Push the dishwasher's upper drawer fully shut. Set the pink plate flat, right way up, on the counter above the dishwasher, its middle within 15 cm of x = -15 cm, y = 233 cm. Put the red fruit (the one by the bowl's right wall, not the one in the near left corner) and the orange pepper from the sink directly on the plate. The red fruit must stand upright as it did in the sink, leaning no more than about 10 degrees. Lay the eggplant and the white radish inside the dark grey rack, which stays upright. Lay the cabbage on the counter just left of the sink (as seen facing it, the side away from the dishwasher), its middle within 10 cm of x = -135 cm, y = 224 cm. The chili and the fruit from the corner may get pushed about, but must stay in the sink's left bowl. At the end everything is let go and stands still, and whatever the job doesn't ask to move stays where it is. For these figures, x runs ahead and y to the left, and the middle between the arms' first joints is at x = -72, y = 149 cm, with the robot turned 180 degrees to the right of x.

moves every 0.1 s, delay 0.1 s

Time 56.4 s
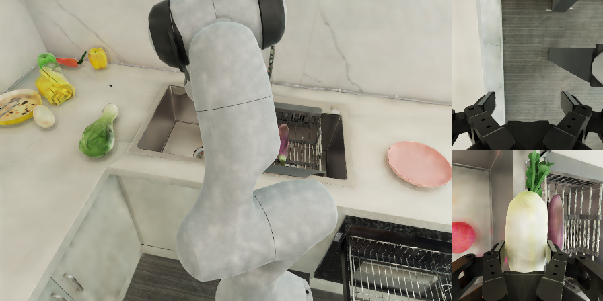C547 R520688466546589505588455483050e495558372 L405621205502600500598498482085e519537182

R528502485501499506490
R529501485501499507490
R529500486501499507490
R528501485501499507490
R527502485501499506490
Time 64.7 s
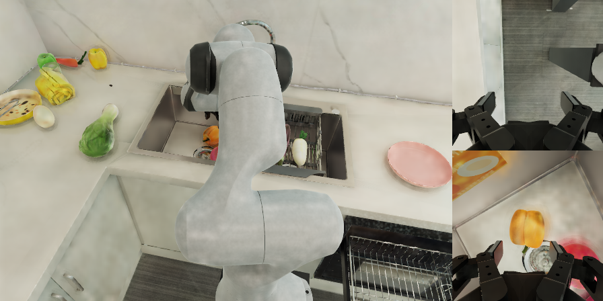C547 R485721493490597520577520439061e503591390 L405621206502600500598498482085e519537182

R500510502
R501509502
R501506503
R501504502
R501506502
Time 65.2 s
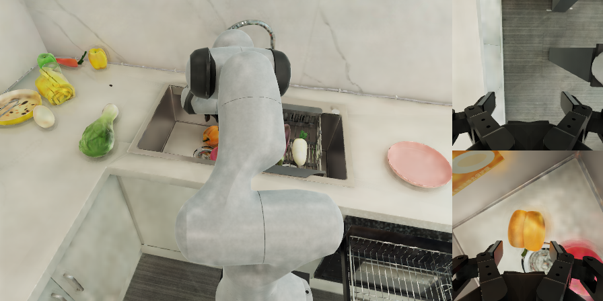C547 R485725494490597520577520439061e503595391 L405621206502600500598498482085e519537182

R501506502
R500503502
hold
hold
R502499500
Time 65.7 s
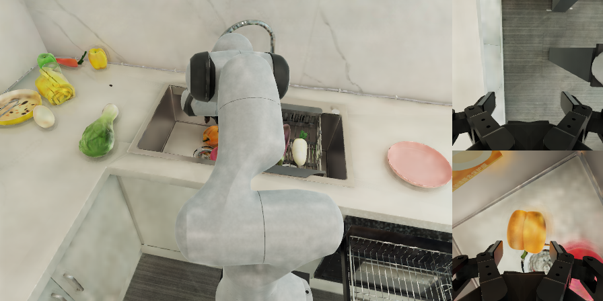C547 R484727494490597520577520439061e503597391 L405621206502600500598498482085e519537182

R502499500
hold
hold
hold
hold
hold
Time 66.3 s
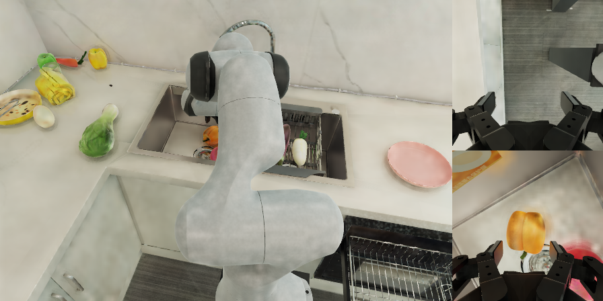C547 R485727494491598520577520439061e503597391 L405621206502600500598498482085e519537182

hold
R498512503501500501524
R496524506501500501524
R495531508500500500521
R496526508500500500512
R497517507
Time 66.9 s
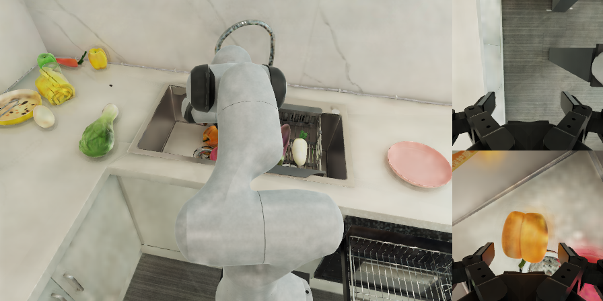C547 R484736495490597521577521439084e503606392 L405621206502600500598498482085e519537182

R499509504
R499510503
R499510503
R498511503
R499510503
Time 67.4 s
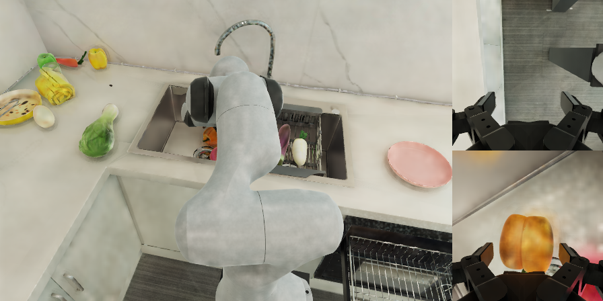C547 R483742497490597521577521439085e502613392 L405621206502600500598498482085e519537182

R499507503
R500506503
R500508502
R499508502
R499504502
